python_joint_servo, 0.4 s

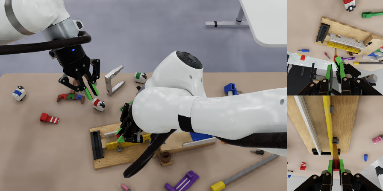R joints 43 11 3 -117 37 142 100, 408 108 104, -7 50 -87, -98 -20 -4, 16. L joints -9 13 -1 -93 -25 86 -47, 507 194 188, -41 -36 -84, 67 -75 0, 19. Camera -13 47 836, 62 -1 -79, -2 -100 0
right.servo_j([0.758, 0.186, 0.052, -2.035, 0.649, 2.473, 1.737])
right.gripper.move(0.016)
left.servo_j([-0.161, 0.231, -0.025, -1.627, -0.438, 1.503, -0.816])
left.gripper.move(0.019)

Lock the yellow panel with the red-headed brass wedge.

right.servo_j([0.757, 0.198, 0.055, -2.032, 0.655, 2.484, 1.731])
right.gripper.move(0.000)
